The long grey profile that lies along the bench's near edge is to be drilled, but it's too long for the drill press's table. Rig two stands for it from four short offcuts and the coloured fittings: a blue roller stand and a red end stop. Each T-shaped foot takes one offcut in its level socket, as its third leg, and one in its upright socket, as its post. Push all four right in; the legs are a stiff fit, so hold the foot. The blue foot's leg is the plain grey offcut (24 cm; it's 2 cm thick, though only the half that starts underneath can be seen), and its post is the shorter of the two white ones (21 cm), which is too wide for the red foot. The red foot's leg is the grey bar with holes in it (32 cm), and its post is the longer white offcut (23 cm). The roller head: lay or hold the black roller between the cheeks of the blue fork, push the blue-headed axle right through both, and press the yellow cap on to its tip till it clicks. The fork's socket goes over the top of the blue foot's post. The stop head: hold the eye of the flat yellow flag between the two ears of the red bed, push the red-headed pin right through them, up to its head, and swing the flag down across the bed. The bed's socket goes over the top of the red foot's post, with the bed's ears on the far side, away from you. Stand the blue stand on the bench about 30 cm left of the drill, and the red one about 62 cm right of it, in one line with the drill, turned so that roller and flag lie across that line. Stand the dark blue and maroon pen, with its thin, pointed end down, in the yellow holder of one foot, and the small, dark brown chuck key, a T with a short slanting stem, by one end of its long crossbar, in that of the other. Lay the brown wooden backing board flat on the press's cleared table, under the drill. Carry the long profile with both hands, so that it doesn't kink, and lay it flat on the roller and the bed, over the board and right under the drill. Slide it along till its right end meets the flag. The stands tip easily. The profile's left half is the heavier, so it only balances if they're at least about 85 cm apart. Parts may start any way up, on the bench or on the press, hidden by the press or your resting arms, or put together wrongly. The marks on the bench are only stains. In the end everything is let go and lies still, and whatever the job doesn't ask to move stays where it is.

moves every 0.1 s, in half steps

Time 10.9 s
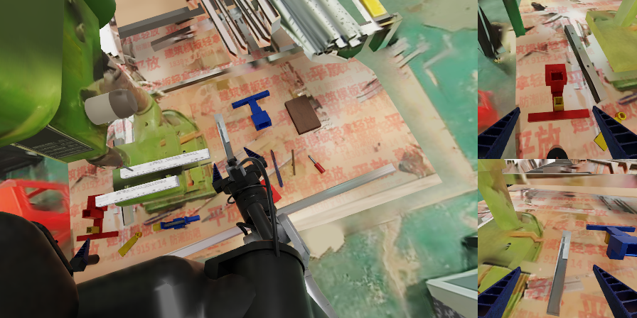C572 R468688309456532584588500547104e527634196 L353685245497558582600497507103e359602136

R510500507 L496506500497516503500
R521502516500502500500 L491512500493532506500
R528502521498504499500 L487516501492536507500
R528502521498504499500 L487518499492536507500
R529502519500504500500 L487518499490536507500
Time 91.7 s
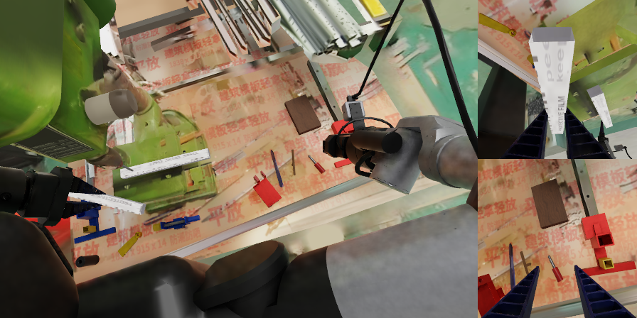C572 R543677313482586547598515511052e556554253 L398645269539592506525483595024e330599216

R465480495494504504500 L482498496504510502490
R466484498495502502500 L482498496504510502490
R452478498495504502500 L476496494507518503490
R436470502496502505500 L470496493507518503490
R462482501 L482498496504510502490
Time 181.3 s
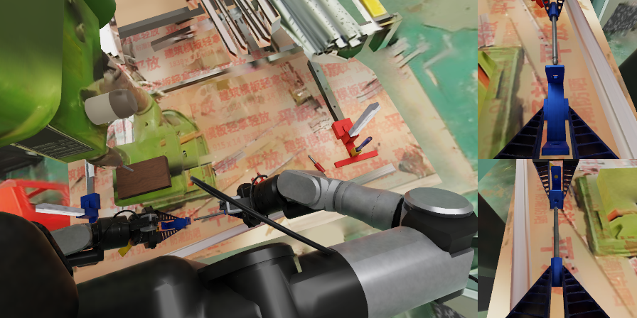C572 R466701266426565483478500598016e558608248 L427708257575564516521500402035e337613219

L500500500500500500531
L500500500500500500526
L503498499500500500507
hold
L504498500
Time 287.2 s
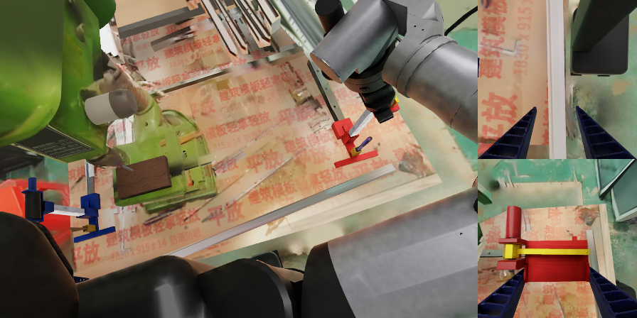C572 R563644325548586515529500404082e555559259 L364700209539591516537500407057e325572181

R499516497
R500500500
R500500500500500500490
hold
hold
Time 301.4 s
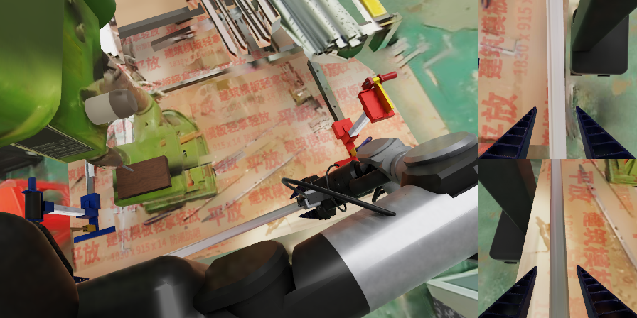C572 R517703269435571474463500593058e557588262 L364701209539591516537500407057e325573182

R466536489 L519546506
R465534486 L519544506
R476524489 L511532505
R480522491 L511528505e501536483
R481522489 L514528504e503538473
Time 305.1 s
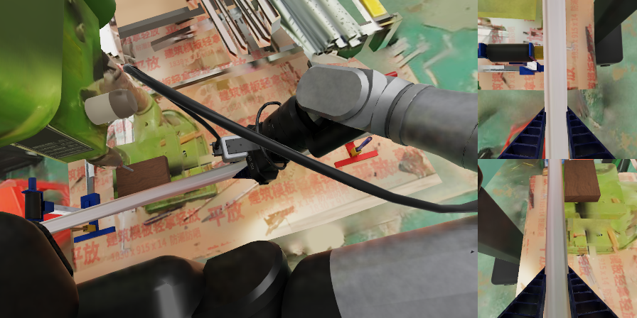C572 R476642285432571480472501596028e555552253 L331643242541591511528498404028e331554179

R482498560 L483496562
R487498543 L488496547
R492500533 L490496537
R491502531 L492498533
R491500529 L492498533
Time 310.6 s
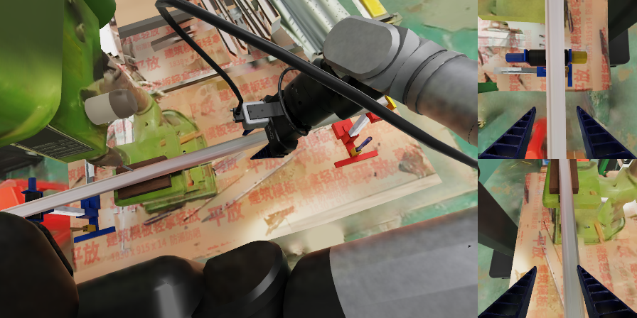C572 R486636295432571480472500596059e555552254 L329639256541590511528499404059e326565189

R499506445 L491480496
R500508432 L488474497
R500504456 L492482499
R500518461 L497488488
R499532453 L503492475
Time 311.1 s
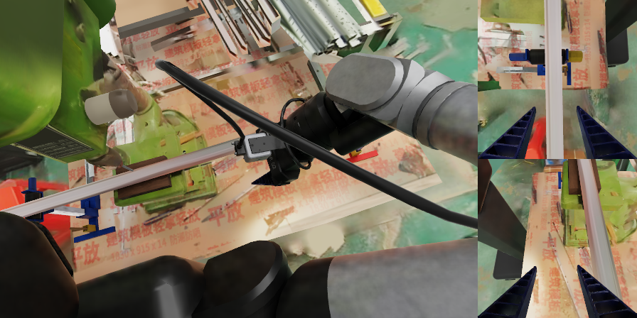C572 R487640281432571480472500596059e553545247 L327635254541590512528500404059e326563187

R500538441 L505496465
R500524465 L504498476
R501530470 L503500475
R500546465 L505500469
R500550456 L505498465
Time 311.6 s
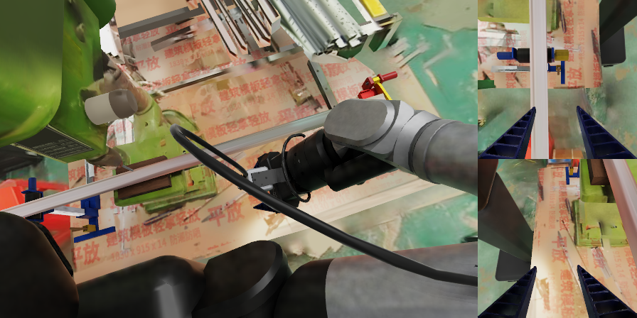C572 R487649269432571480472500596059e553544246 L328634247541590512528500404059e329557182

R501534470 L505500474
R500528476 L505502478
R501530478 L505502478
R500528480 L505502480
R502522486 L506502483
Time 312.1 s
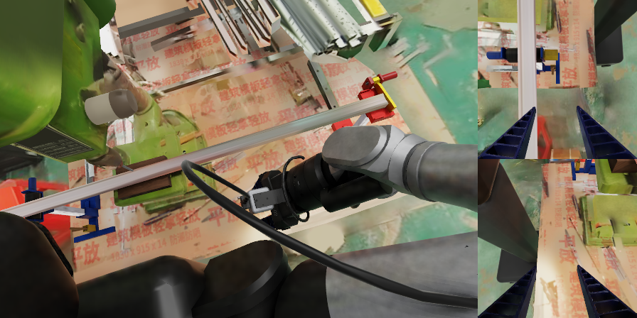C572 R487657262432571480472500596059e555547247 L330634242541590512528500404059e332553178

R500518489 L504502486
R501514494 L503502488
R500512496 L502502490
R500510496 L501502492
R499510497 L501502492
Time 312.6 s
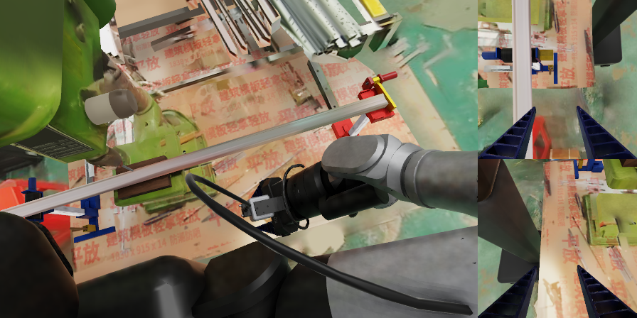C572 R487660259432571480472500596059e555548248 L330634240541590512528500404059e333551177

R501510498 L501502492
R501508498 L501502492
R501508498 L501502494
R501506503 L500502496
R500504504 Le505490502
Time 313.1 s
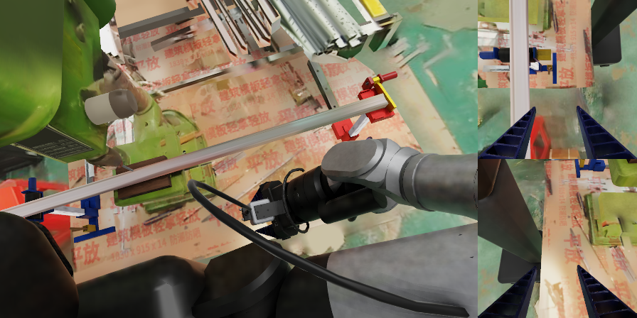C572 R487661258432571480472500596059e555549249 L330634239541590512528500404059e333550176

R499502506 Le505490502
R501502507
R501502507
R501502507
R501502507
R499502506
R499502506
R501502507
R501502507
R499502506
R499502506
R501502507
R501502507
R499500506
R501500507
R501502507
R499502506
R499502506
R501502507
R501502507
R501502507
R501502507
R499502506
R500500504
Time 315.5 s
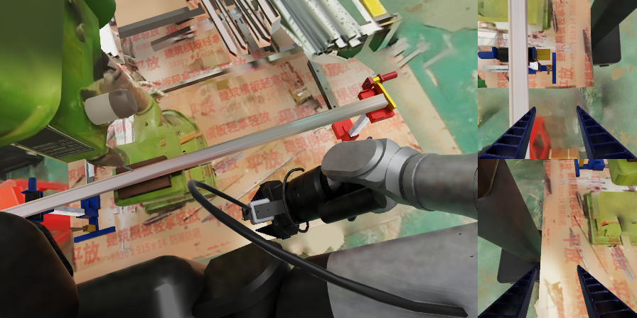C572 R488661258432571480472500596059e556549249 L330634239541590511528499404059e334549177

hold
hold
hold
hold
hold
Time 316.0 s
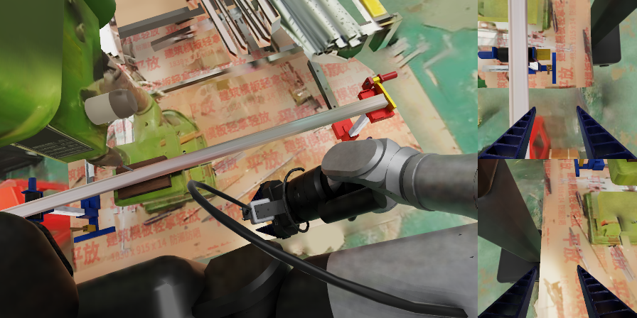C572 R488661258432571481472500596059e555549249 L330634239541590511528499404059e334549177

hold
hold
hold
hold
hold
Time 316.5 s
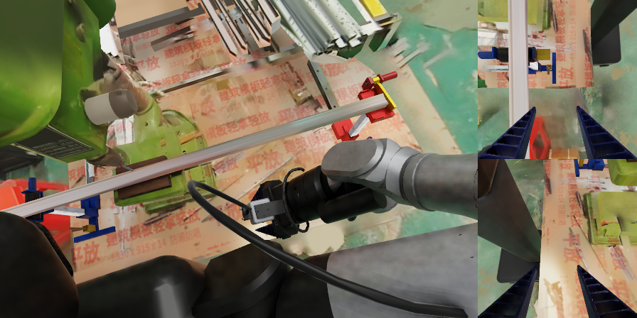C572 R488661258432571481472500596059e555549249 L330634239541590511528499404059e334549177

hold
hold
hold
hold
hold
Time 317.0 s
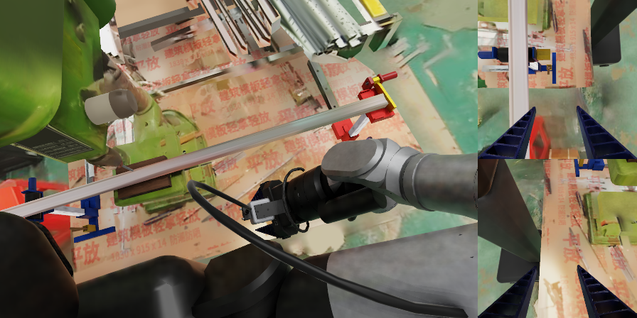C572 R488661258432571481472500596059e555549249 L330634239541590511528499404059e334549177

done
